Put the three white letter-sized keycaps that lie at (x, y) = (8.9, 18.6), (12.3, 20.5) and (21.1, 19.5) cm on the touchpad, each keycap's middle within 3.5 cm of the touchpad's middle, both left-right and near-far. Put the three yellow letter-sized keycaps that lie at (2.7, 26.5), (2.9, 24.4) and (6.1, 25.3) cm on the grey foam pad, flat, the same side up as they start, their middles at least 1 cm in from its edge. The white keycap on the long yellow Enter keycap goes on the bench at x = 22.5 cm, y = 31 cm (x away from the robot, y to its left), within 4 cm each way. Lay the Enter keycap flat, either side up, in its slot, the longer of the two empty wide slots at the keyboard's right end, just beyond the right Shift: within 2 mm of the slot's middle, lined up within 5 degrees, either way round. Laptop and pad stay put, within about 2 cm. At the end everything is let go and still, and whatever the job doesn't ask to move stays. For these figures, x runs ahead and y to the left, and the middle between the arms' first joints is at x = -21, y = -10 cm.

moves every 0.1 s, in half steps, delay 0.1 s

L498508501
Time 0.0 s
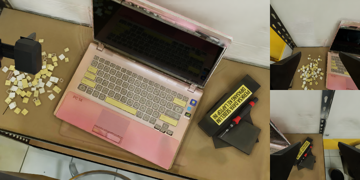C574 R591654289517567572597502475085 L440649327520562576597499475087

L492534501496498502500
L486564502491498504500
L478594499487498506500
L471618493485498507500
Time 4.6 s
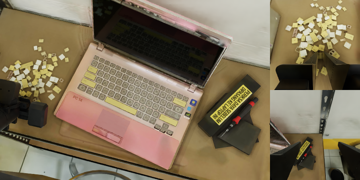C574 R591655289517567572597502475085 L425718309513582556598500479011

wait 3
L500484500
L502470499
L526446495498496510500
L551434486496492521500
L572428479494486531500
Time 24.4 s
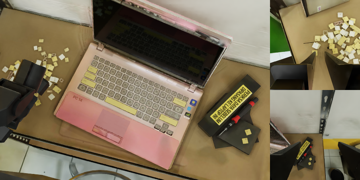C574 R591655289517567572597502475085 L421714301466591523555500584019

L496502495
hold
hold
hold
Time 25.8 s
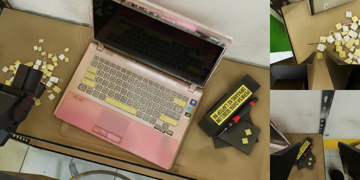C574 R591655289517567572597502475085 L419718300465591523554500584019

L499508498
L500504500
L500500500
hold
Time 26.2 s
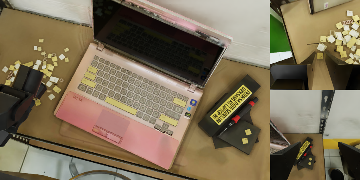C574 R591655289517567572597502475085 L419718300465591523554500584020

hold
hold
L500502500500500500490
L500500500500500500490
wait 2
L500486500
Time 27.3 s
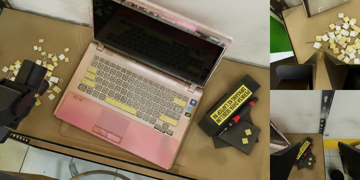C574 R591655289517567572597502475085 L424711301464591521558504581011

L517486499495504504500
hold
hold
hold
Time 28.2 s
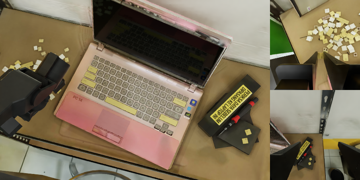C574 R591655289517567572597502475085 L434707305465591521568510572011

L631488562502556490500
L664488562502566490500
L690490553504576489500
L714490538506584489500
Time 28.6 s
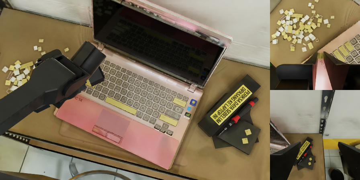C574 R591655289517567572597502475085 L460706316481593532591504542011

L731492517508590490500
L742494492510592489500
L747498464513592490500
L738498435517590488500
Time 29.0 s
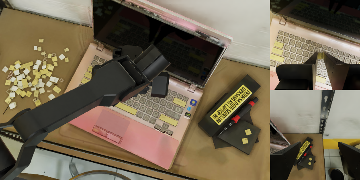C574 R591655289517567572597502475085 L506706318512591539598496480011

L724502413519588489500
L701504396519582489500
L674506389519574489500
L643506390517562490500
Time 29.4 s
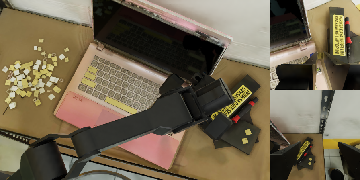C574 R591655289517567572597502475085 L553708297544584531564495423011

L611502402516552491500
L578500425512538492500
L546500455506522495500
L519500483501508497500
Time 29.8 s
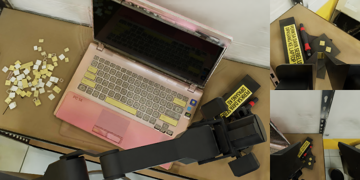C574 R591655289517567572597502475085 L570709282556579523539499408011

L503500497
L500500500
hold
hold
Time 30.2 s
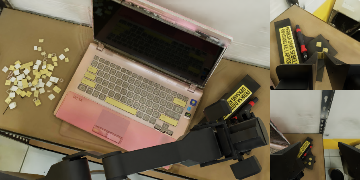C574 R591655289517567572597502475085 L571710282556579523539499408011

hold
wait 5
L500508500
L499520498
L498528501
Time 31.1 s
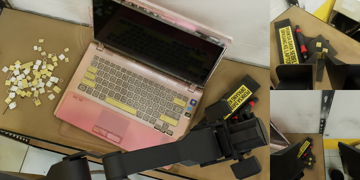C574 R591655289517567572597502475085 L571710282557579523539498408011

L498530501
L498520501
L499512498
L500504500500500500509
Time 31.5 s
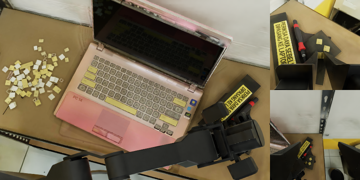C574 R591655289517567572597502475085 L570715282557579523539498408011

L501504502500500500509
L500504500500500500505
L498504501
L499488498
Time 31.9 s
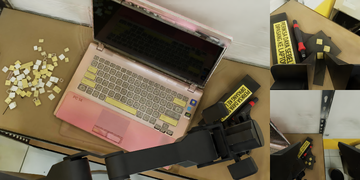C574 R591655289517567572597502475085 L570715282557579523539498408019

L498474501
L461448496492486501500
L422430491482472504500
L440456494486480504500
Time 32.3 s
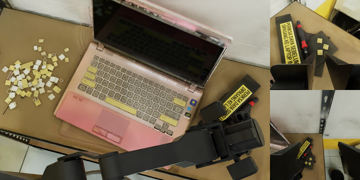C574 R591655289517567572597502475085 L566708281554581523545496411019

L481484497496494500500
hold
hold
hold
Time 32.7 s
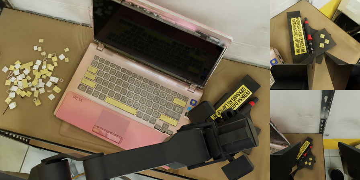C574 R591655289517567572597502475085 L561704280552582524550493414019

hold
L490500511498494501500
L461502544494480505500
L420508584485462507500
L375512617480444509500
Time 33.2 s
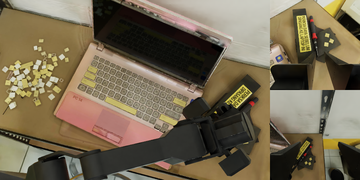C574 R591655289517567572597502475085 L556704286549584525558491419019

L334514634476430511500
L298518630474418511500
L270518612472408510500
L252520583471402509500
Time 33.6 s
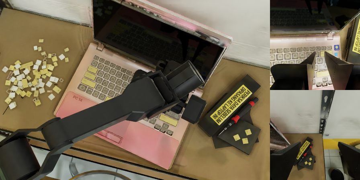C574 R591655289517567572597502475085 L514707313524592531594487468019

L248522550473400508500
L257524515475402507500
L280522485478410505500
L312522466481418506500
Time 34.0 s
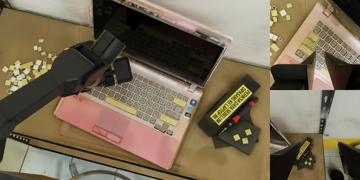C574 R591655289517567572597502475085 L466710318499597522592492537019

L350518458485432505500
L393514458489448505500
L437508471493470503500
L477502488498488501500
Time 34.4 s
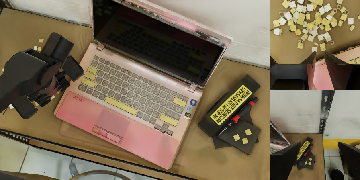C574 R591655289517567572597502475085 L443712310488599512572500570019

L495500498
hold
hold
hold
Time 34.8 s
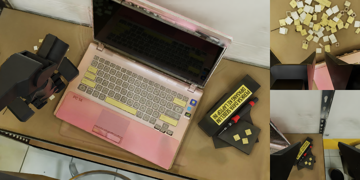C574 R591655289517567572597502475085 L443712310488599512571500570019

L499504498
L500506500
L501510502
L499510503
L498510501
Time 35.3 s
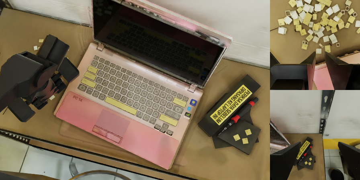C574 R591655289517567572597502475085 L443713310489599512571500570019

L500510500
L500508500
L500508500
L500508500
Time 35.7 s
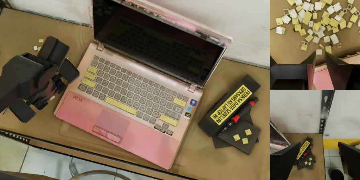C574 R591655289517567572597502475085 L443715310489599512571500570019

L500510500
L500510500
L500510500
L501510502
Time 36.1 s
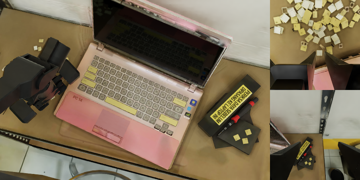C574 R591655289517567572597502475085 L443717310489599512571500570019

L500508500
L500506500
L500508500
L500506500
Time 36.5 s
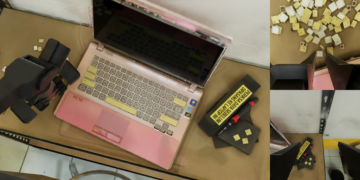C574 R591655289517567572597502475085 L443718310489599512571500570019

L500504500
L500502500
L500504500
L500504500
L500500500
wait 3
L500502500500500500490
L500502500500500500490
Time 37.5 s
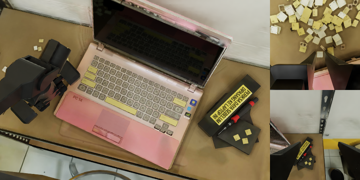C574 R591655289517567572597502475085 L442719310488599512571500570016

hold
hold
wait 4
L501486502
L500470500
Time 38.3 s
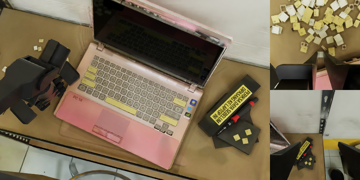C574 R591655289517567572597502475085 L442718310488599512571500570011

L516432491507514497500
L529400482515530493500
L523430488511522495500
L507476497504508498500
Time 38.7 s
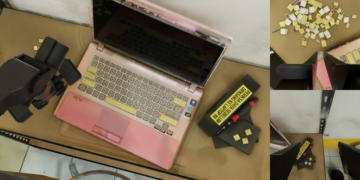C574 R591655289517567572597502475085 L446703308494598520580493559011

hold
hold
hold
L514500498502508499500
L548506494501530502500
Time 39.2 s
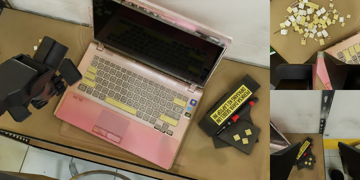C574 R591655289517567572597502475085 L447704308494598520580493559011

L593512487500558504500
L629516475502582505500
L649520455502596505500
L652522438502598505500
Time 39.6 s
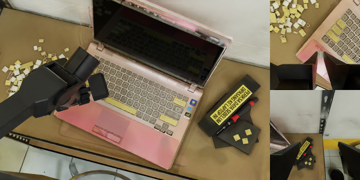C574 R591655289517567572597502475085 L465706305500598522598496520011

L637522430504590505500
L606518433506572504500
L565512453503546503500
L525506482501518502500
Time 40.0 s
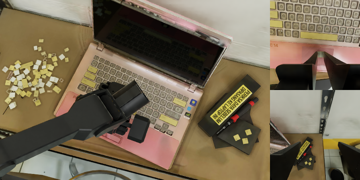C574 R591655289517567572597502475085 L490711292510597520593498463011

L505500498
hold
hold
hold
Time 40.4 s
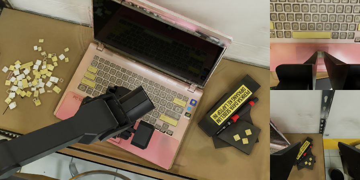C574 R591655289517567572597502475085 L491711290510597520591499459011

L501506502
L500514500
L499516498
L499512498
L500504500500500500509
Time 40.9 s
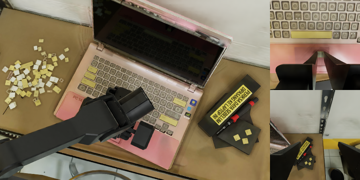C574 R591655289517567572597502475085 L492713290511597520591499459011

L497502499500500500509
L497500499500500500505
hold
L500486500
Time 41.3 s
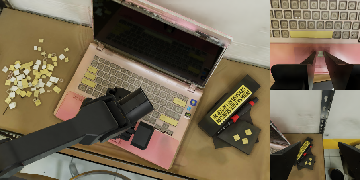C574 R591655289517567572597502475085 L491714290510597520591499459019

L500470500
L482446519501506488500
L463434539502512479500
L444428556502516471500
